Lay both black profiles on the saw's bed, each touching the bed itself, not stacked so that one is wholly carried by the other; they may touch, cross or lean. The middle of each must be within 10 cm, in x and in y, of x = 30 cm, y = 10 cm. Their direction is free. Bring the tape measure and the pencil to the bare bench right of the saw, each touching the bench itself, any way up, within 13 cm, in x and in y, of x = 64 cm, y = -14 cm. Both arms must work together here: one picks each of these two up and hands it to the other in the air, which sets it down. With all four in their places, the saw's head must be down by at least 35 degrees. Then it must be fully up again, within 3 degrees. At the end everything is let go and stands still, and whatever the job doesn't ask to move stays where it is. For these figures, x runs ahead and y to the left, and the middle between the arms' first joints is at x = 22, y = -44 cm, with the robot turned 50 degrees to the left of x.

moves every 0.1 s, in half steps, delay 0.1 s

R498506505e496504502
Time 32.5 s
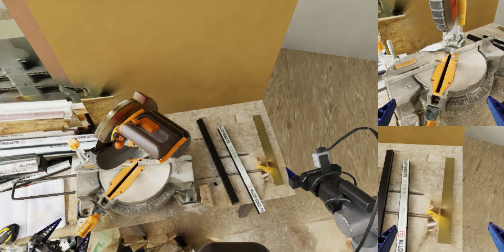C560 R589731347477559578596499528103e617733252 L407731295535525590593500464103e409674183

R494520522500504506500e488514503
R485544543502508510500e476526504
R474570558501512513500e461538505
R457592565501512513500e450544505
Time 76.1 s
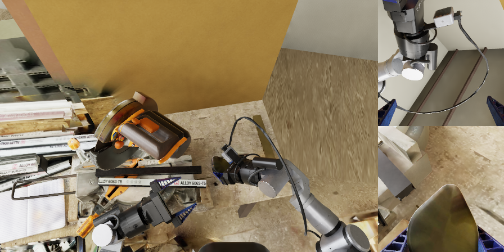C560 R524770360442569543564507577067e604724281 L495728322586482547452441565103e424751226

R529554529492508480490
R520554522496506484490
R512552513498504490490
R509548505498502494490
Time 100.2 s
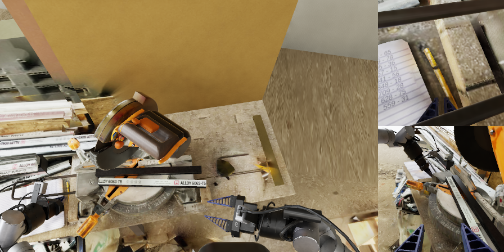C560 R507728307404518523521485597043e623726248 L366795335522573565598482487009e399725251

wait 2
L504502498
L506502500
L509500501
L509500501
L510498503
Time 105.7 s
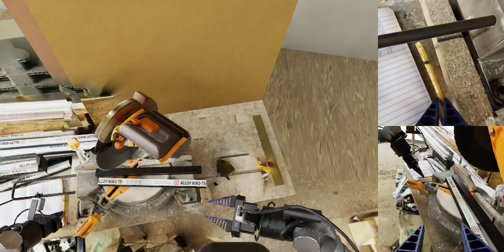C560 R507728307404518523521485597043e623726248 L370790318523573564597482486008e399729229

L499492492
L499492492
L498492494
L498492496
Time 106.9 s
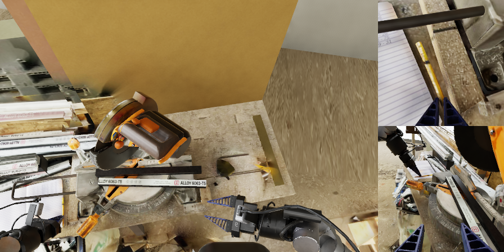C560 R507728307404518523521485597042e623726248 L370788314523573564597482486008e399729224

L498494496
L497494499
L498494501
L498494501
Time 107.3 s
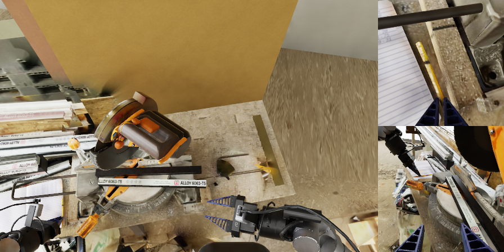C560 R507728307404518523521485597042e623726248 L371787313523573564597482486008e399729223

L498496501
L496496502
L499496503
hold
L500492500501498497500e498498496
L506476498503492490500e498494490
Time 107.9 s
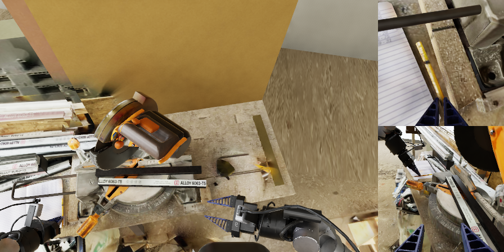C560 R507728307404518523521485597042e623726248 L371787313523573564597482486008e399728222

L513454495502486480500e496490480
L521432489503484471500e496484474
L526416485502482467500e495480467
L534408482500482463500e496478463
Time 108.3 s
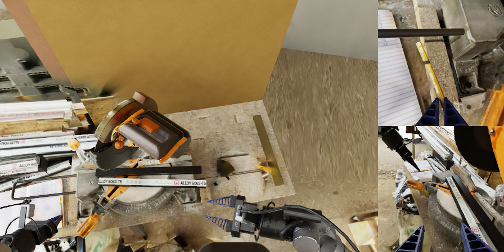C560 R507728307404518523521485597042e623726248 L374776312528567569594465496008e399726218

L541404479500484463500e496474463
L545408473496488465500e498474464
L547416472495492467500e498474468
L542428476495494472500e498476475
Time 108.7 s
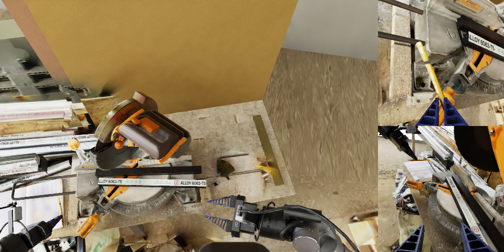C560 R507728307404518523521485597042e623726248 L383757308538559571580440507008e398721211

L534448477494496479500e499482481
L520468485495498489500e500488489
L508488494e500494496
hold
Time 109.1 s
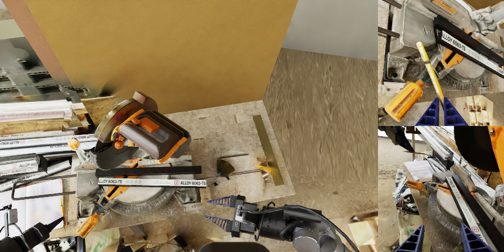C560 R507728307404518523521485597042e623726248 L389747304543556571571431511008e398718208

hold
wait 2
L503500501e498500501
L513500505497498493500e501502502
L526502511496496484500e502504504
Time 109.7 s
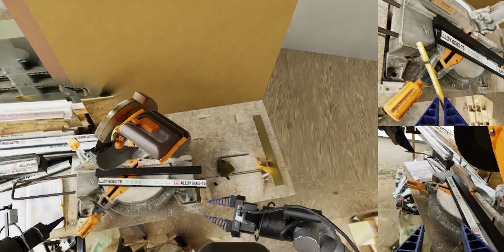C560 R507728307404518523521485597042e623726248 L390747304544556571570430512008e398718208

L542502517495496476500e502508506
L554502521492494469500e503512507
L566500525489492461500e506516508
L576498527486492456500e506518508
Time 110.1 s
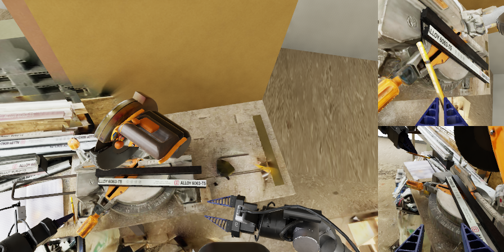C560 R507728307404518523521485597042e623726248 L398747308551551570555419519008e398720209

L584496526484492450500e506518510
L592494525480494446500e506520510
L598490523475494443500e507520512
L600484522471496440500e507522512
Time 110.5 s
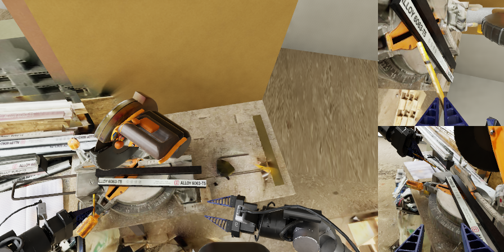C560 R507728307404518523521485597042e623726248 L416746313563539567520408534008e399723210

L602480517471498439500e510522513
L603478514465500436500e510522513
L601474510463502437500e510522513
L597470505462504438500e512522513
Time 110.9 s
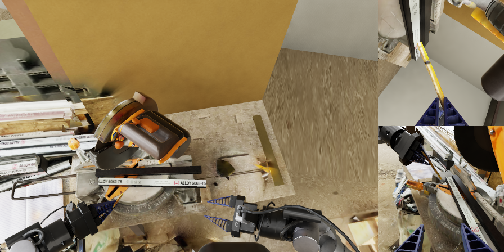C560 R507728307404518523521485597042e623726248 L436741316576522561478420556008e401728213

L593470501458506439500e512522513
L586468499459508443500e510520513
L579466498461510447500e510518513
L572468496460512449500e510518513
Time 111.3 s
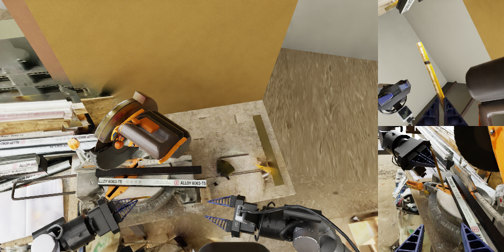C560 R507728307404518523521485597042e623726248 L454735317584505554453457577008e403732215

L565470495464512454500e510516513
L556472494467512462500e509514511
L547476494471512466500e506512510
L537478496479510474500e506510508
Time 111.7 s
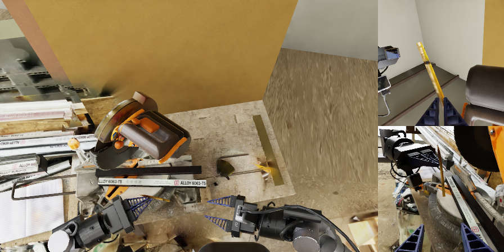C560 R507728307404518523521485597042e623726248 L466729316587491548452495587008e405734217

L526486496483508481500e505506507
L516488498491504489500e503504503
L508496499e503502501
hold
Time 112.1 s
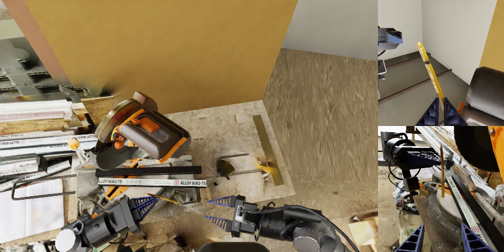C560 R507728307404518523521485597042e623726248 L471726315588486545456509589008e406736218

hold
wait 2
R481504506
R461508511
R443510513
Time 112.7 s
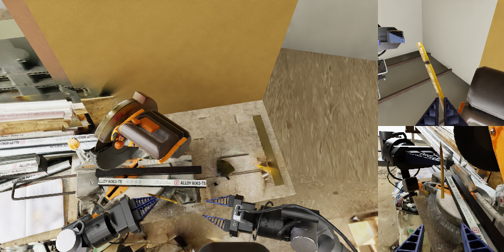C560 R505729308405518524521486597042e621728250 L471726315588486545456510589008e406736218

R434512514
R436510513
R443510513
R451510512
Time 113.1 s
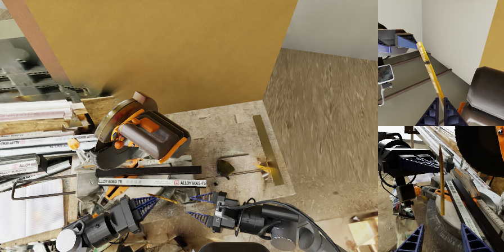C560 R492731311405518524521485597042e613734259 L471726315588485545456510589008e406736218

R458510509
R466508507501500502500
R474506504
R484506504
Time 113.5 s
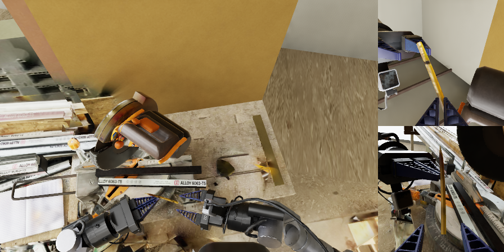C560 R484732313404517524521485597042e605738264 L471726315588485545456510589008e406736218

R486504503500500500494
R486504503499500498494
R486504503
R489504505
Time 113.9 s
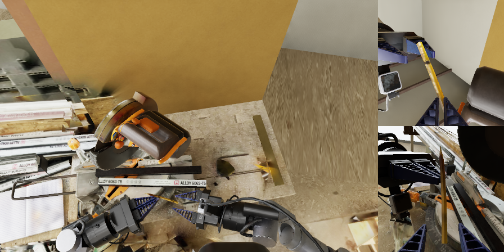C560 R481732314404517524521485597037e602739265 L471726315588485545456510589008e406736218

R490506502
R490504502
R490504502
R493504503
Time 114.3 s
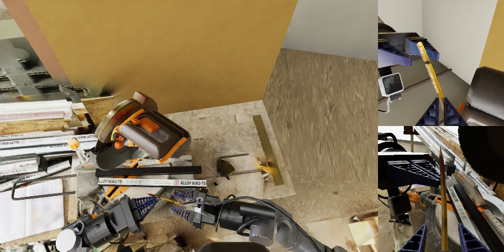C560 R479733314404517523521485597037e600740266 L471726315588485545456510589008e406736218

R498504501500500500463
R500502500500500500463
R500502500500500500477
R500502500500500500495
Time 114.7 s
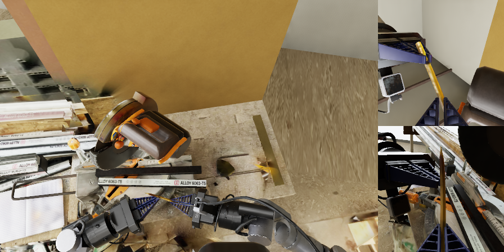C560 R479733315404517524521485597006e600740266 L471726315588485545456510589008e406736218

R500502500500500500495
R500502500500500500495
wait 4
L500500500500500500540
L500500500500500500540
L500500500500500500540
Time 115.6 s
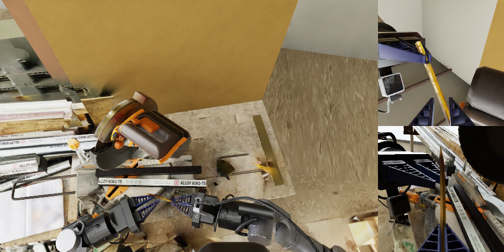C560 R479733315404517523521485597006e600740266 L471726315588485545456510589029e406736218

L500500500500500500540
L500500500500500500529
L500500500500500500514
hold
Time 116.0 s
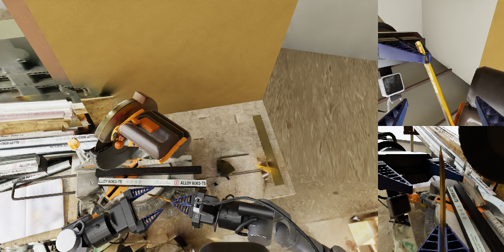C560 R479733315404517523521485597006e600740266 L471726315588485545456510589078e406736218

hold
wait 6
R521508509
R542516517
R556526531497504497495
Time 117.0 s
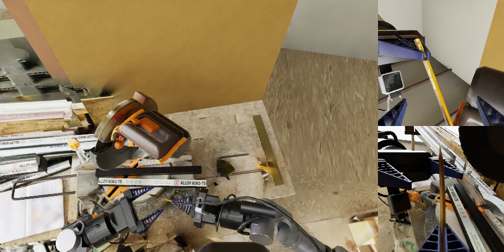C560 R481734315404517523520485597006e602739266 L471726315588485545456510589080e406736218

R557530533494508496495
R559532534496508495495
R537520522497506497495
R537520526493510494495
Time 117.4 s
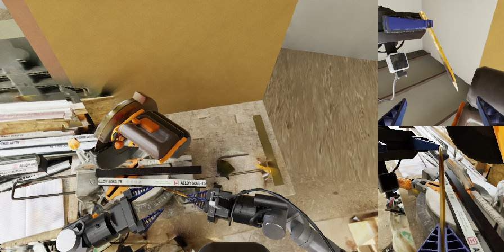C560 R492740321406521526524487596006e610735262 L471726315588485545456510589080e406736218

R546526529492512490495
R557534535491516489495
R535522522494510492495
R535524522493510492495
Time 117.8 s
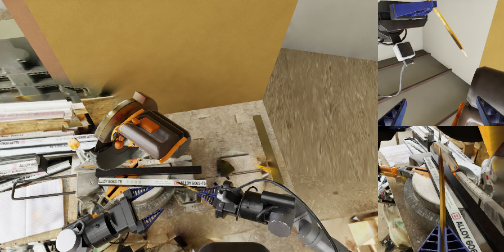C560 R501745327410528532531491595006e614732260 L471726315588485545456510589080e406736218

R547528530492512490495
R558536537491516489495
R536522524493510492495
R535524522493510492495
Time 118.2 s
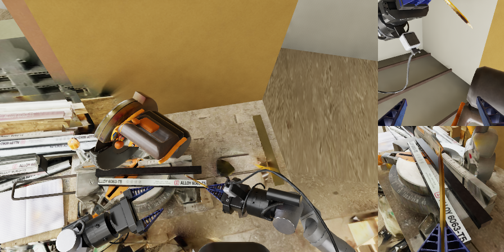C560 R510751332415536538538494592006e616730259 L471726315588485545456510589080e406736218

R547528530492514490495
R558534537491516489495
R536522524494510492495
R536522524494510492495
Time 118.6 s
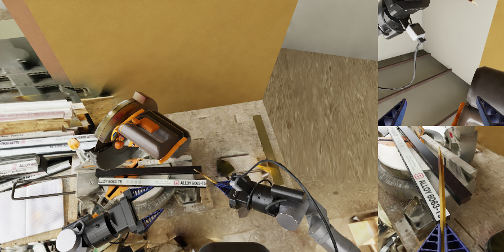C560 R519757338421543543546497589006e618728259 L471726315588485545456510589080e406736218

R546528529492512490495
R558534537489514489495
R536520524493510492495
R536520524494510492495
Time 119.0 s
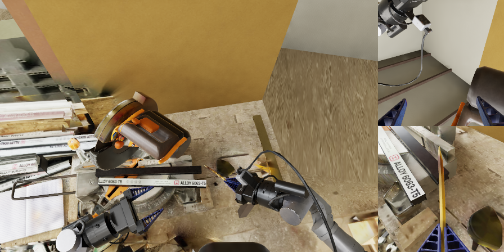C560 R528762343427551546553499585006e619726260 L471726315588485545456510589080e406736218

R546528529492512490495
R557536535489516489495
R536522524494510492495
R535522522494510492495
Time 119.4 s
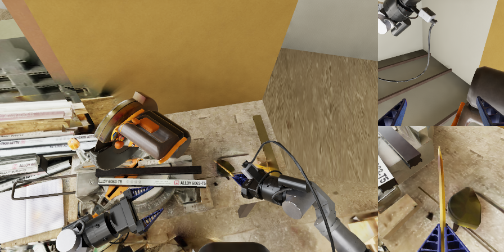C560 R537768349435558549560501580006e619725262 L471726315588485545456510589080e406736218

R546530529492512490495
R557536535489516489495
R535522522493510492495
R532526521494508492495
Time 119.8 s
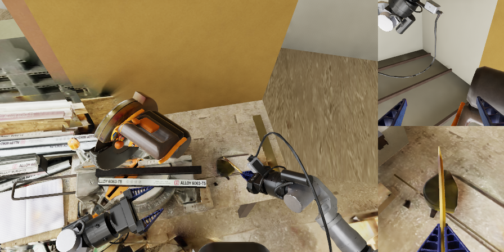C560 R546773354443565550567501574006e618724264 L471726315588485545456510589080e406736218

R541536526492512490495
R552544531489514489495
R530526520493508494495
R519534514496506495495
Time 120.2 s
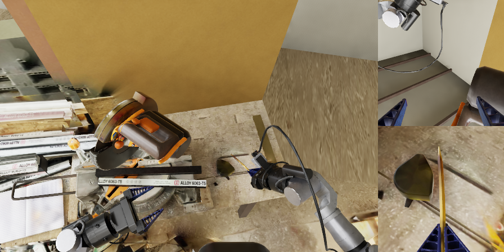C560 R555780359451571551573501569006e617724267 L471726315588485545456510589080e406736218

R513546510498504496495
R514550507497504497495
R511540506
R509530507499502498495
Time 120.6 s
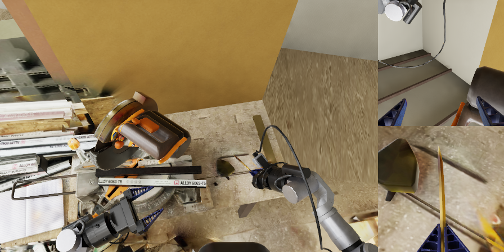C560 R558788361455574550575500566006e614726268 L471726315588485545456510589080e406736218

R504516505
R499514503
R496516502
R497518499
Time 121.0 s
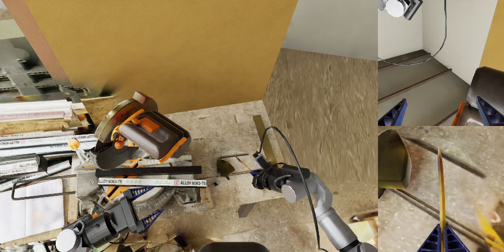C560 R559792362456574551575500566006e613727268 L471726315588485545456510589080e406736218

R499516498
R499514498
R498514501
R498514501
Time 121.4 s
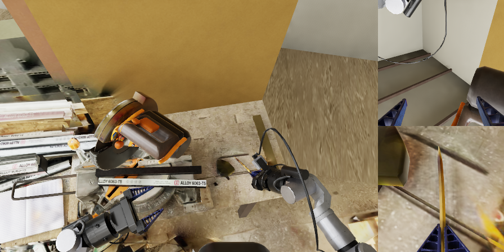C560 R559794362456574551575500566006e612728268 L471726315588485545456510589080e406736218

R497512499
R497506499
R497504499
hold
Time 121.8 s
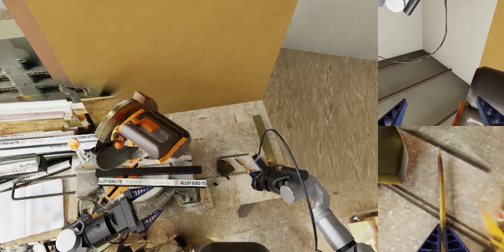C560 R559796362456574551575500566006e612729268 L471726315588485545456510589080e406736218

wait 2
R500502500500500500530
R500502500500500500530
R500502500499500498523
R500500500499500498506
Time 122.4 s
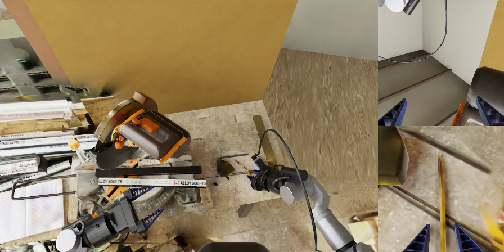C560 R558796362455574551575500566031e612729268 L471726315588485545456510589080e406736218

hold
hold
hold
R513486490
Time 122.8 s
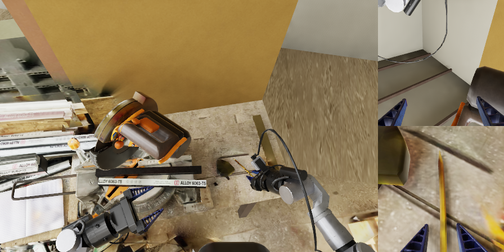C560 R558796362456574550575500566033e612728268 L471726315588485545456510589080e406736218

R522470480
R532438467
R533418460
R532408463
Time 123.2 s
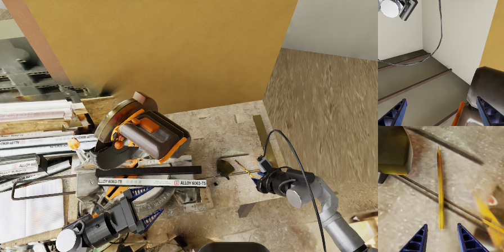C560 R564788357456575550576500566035e618724264 L471726315588485545456510589080e406736218

R527406465
R520424475
R512444482
R504472490
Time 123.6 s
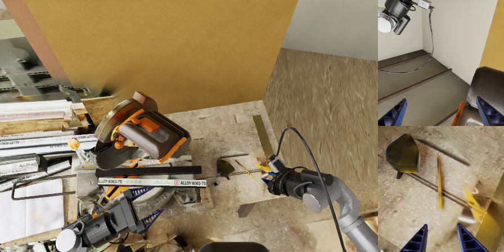C560 R569773351456574551575500566035e626714258 L471726315588485545456510589080e406736218

R502488499
hold
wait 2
L496498502502502504500e493494505
L485494506507502517500e480482515
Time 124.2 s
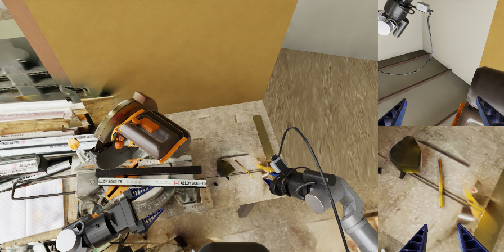C560 R569770350456574551575500566035e627713257 L471726315588486545456509589080e405735219

L470486512516504533500e463462526
L458472519523506547500e451442538
L449458528530506557500e444422547
L443438534535506565500e443404551
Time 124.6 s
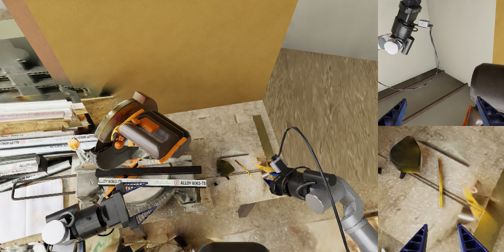C560 R569770350456574551575500566035e627713257 L465722318591504541460487591080e398726224

L442418537542506571500e448388554
L445394535546506576500e458374552
L455376533546506576500e471366546
L470360527547504574500e486362540
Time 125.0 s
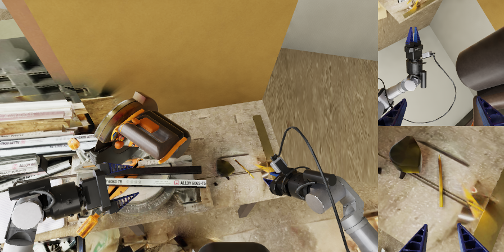C560 R570770350456574551575500566035e627713257 L454705324582538543483445582080e389703234

L483354518548502569500e501368528
L499354507545502563500e512378519
L510364498542502554500e520392511
L518386491535502542500e523412504
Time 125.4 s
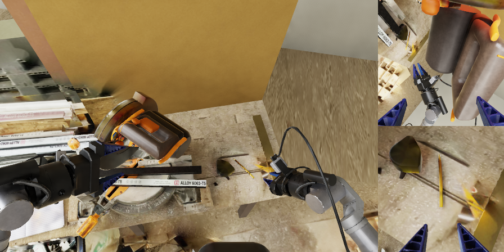C560 R570770350456574551575500566035e627713257 L451677327559557557518422559080e388677240

L517416489526502531500e520436501
L512450493514500518500e513462501
L504480498505500507500e505486502
L500496500
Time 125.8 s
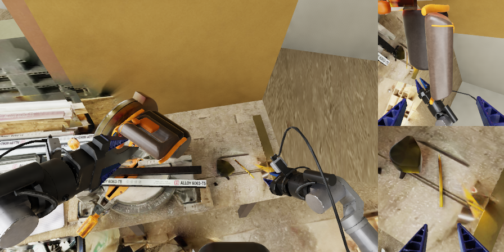C560 R570770350456574551575500566035e627713257 L454662326549557566534418547080e392665241

hold
hold
hold
L504508509500500500496
L511514515
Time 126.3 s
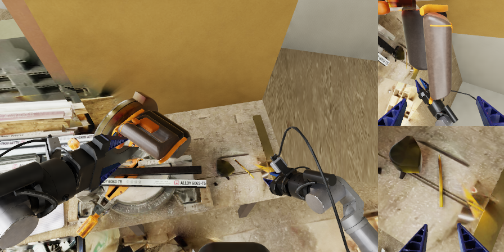C560 R570770350456574551575500566035e627713257 L454661326549557566534418546079e392664241

L514520518
L515520520
L508516514
L509516511501500502490
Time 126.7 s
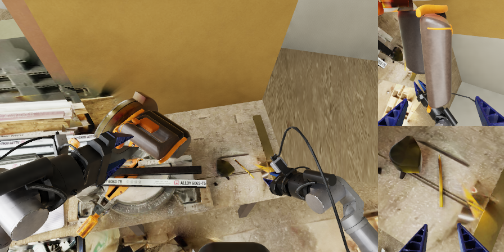C560 R569770350456574551575500566035e627713257 L457664329549557566533418546077e393664241

L513516516501500502490
L515520520498500501494
L515520520
L514522518
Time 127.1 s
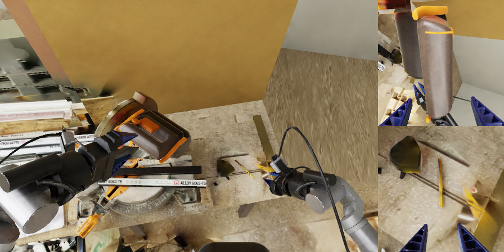C560 R569770350456574551575500566035e627713257 L459667333549557566534418546067e393662242

L516522517
L514522518
L513520516
L513520516
